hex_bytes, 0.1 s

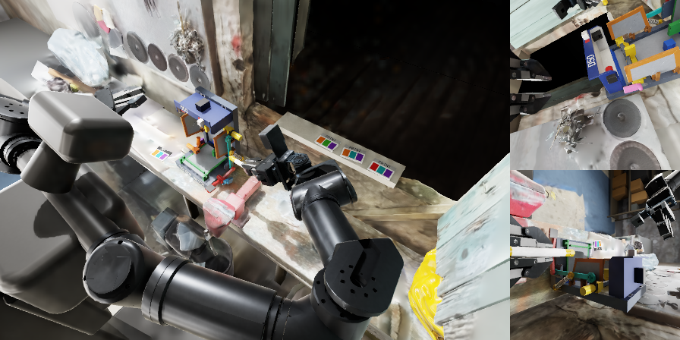R -19 619 526, -67 50 55, 64 1 77, 13. L -348 495 705, 94 -17 31, -35 -34 88, 18. Camera 824, 0 77 64, 100 0 0

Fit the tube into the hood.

8CB746788800800800FFF800800800800800800D4A
